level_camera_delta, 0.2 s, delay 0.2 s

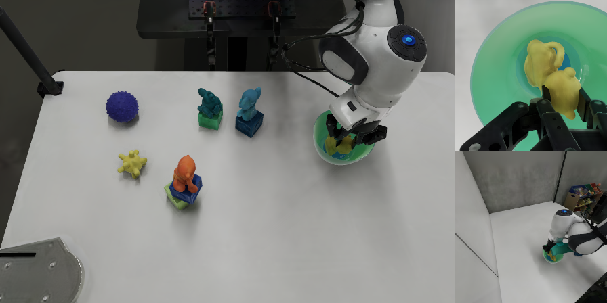R 293 771 420, 0 100 0, 96 0 -27, 31. Camera 836, 0 89 46, 100 0 0

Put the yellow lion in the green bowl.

R500500499500500500518
